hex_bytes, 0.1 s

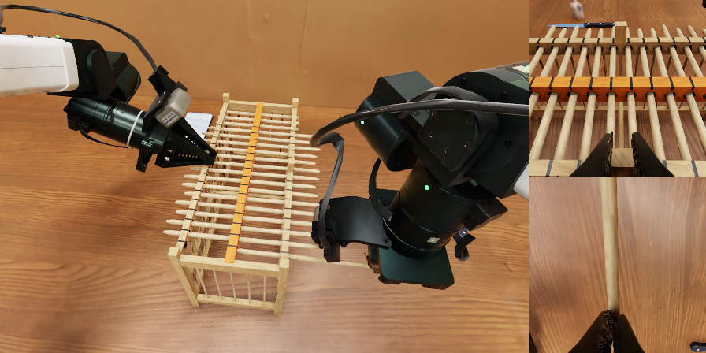R 152 350 162, 2 100 6, 11 -6 99, 5. L -87 336 335, 90 42 -10, -11 0 -99, 12. Camera 523, 1 75 66, 100 -2 0

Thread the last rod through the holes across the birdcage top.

821803802800800800FFF800800800800800800FFF
